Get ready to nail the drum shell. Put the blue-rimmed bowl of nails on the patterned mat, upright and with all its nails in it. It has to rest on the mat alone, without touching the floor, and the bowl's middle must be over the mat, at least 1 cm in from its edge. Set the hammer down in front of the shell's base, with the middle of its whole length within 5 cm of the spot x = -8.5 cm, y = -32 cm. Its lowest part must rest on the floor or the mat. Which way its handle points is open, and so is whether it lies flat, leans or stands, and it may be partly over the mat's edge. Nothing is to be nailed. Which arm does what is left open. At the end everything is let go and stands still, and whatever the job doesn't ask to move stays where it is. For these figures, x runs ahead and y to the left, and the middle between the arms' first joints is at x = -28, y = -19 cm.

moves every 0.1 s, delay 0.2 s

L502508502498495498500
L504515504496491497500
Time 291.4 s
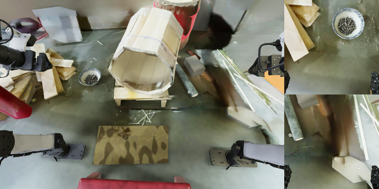C560 R616605332501588547600501497094 L398606344502587549600502494094

L505525508494484494500
L507530511494480492500
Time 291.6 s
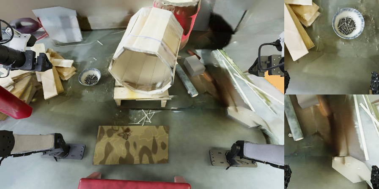C560 R616605332501588547600501497094 L398607344502588548600501495094

L507533514494476491500
L507534516494474490500
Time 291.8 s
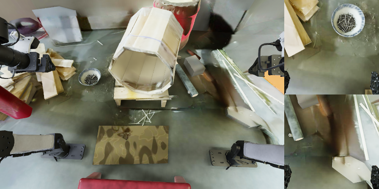C560 R616605332501588547600501497094 L399611344502590544600497502094

L507532517495474489488
L507532517496473488488
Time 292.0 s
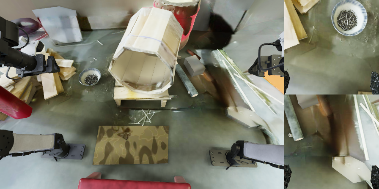C560 R616605332501588547600501497094 L401617345502592539599493512094

L507532516497473488483
L509532516498473488489
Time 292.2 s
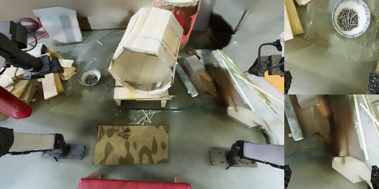C560 R616605332501588547600501497094 L402622347502593536596488525086

L510532516499474487485
L511532517500474486490
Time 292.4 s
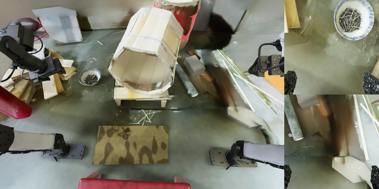C560 R616605332501588547600501497094 L402628349503594533591484538076

L512532518501474485484
L514531519502475485489
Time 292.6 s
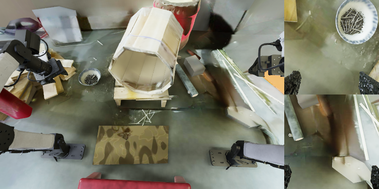C560 R616605332501588547600501497094 L403633350503595532585480549066

L516531519503475484484
L516530519504475484490
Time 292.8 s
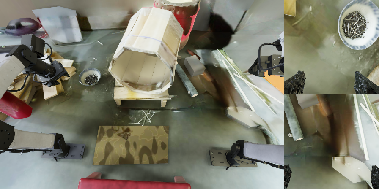C560 R616605332501588547600501497094 L404639352505595532576476560056

L516530519505475484489
L515528519506477484494
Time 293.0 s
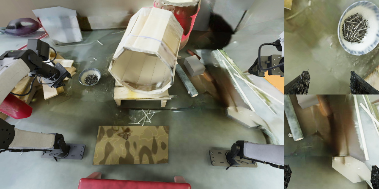C560 R616605332501588547600501497094 L405644353507594532567472569046

L513519517506483488500
L512515516506485489500
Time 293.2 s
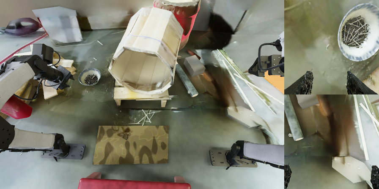C560 R616605332501588547600501497094 L407649355508594534555467576040

L511512516506487490500
L511514513505488491500
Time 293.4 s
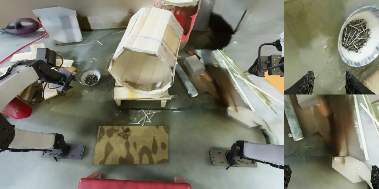C560 R616605332501588547600501497094 L407653356510592537546463581039

L510513511504489492500
L509509509504492494500
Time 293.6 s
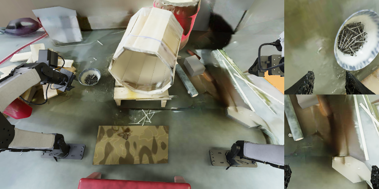C560 R616605332501588547600501497094 L408655358511591540539459583039

L508508508503494495500
L507508507503494495500
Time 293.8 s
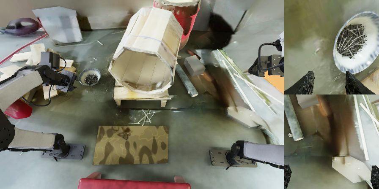C560 R616605332501588547600501497094 L409657359511590542533457584039

L507509506503494496500
L508511506502494496500
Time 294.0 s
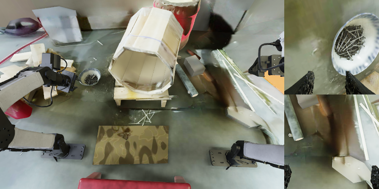C560 R616605332501588547600501497094 L409658360511589544529455584039

L507509506502495496500
L506506505502497497500
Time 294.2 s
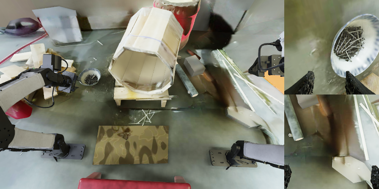C560 R616605332501588547600501497094 L410660360512589545526454585039

L504504504502498498500
L504503503
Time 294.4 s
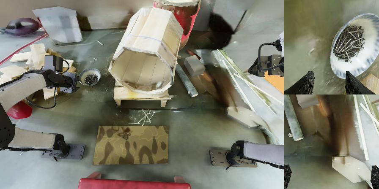C560 R616605332501588547600501497094 L411661361512588546523452585039

L504502502
L504502501
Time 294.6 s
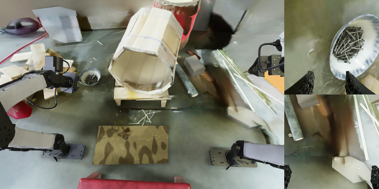C560 R616605332501588547600501497094 L411661361512587547522452585039

L504503500
L503503500
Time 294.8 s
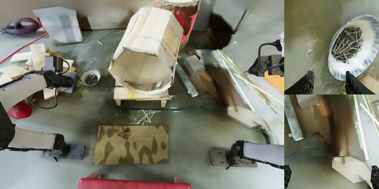C560 R616605332501588547600501497094 L411661361512587547521451585039

L502502500
hold
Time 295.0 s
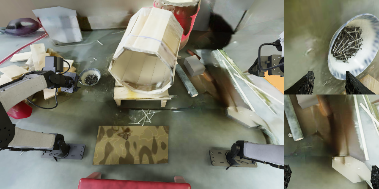C560 R616605332501588547600501497094 L411661361513587548521451584039

hold
hold
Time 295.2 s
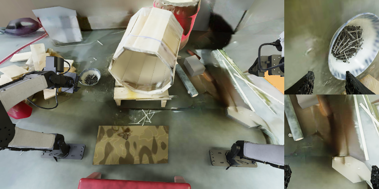C560 R616605332501588547600501497094 L411661361513587547521451584039

hold
L502506502
L503511505
L504518509
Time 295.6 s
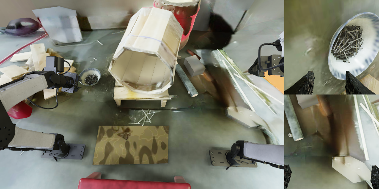C560 R616605332501588547600501497094 L412662361513587547521451584039

L504522513
L503521515
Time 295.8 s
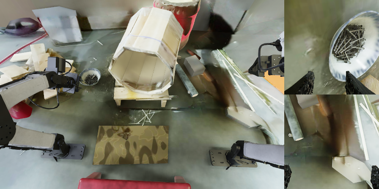C560 R616605332501588547600501497094 L412664362513587547522452585039

L503519516
L501514515
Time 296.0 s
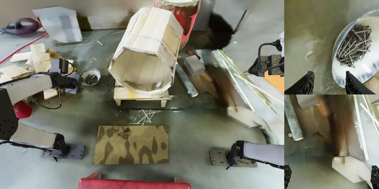C560 R616605332501588547600501497094 L413668363514588545522453585039

L500511515503499501500
L498507511502499501493
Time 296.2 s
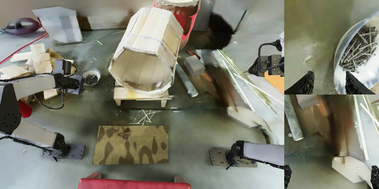C560 R616605332501588547600501497094 L414672365514588545522453586039

L498504507502499502493
L498500505502499502489
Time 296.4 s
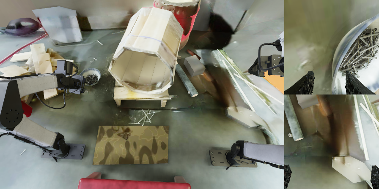C560 R616605332501588547600501497094 L415674366515588545522452585039

L497498504502499502492
L496499502501499502495
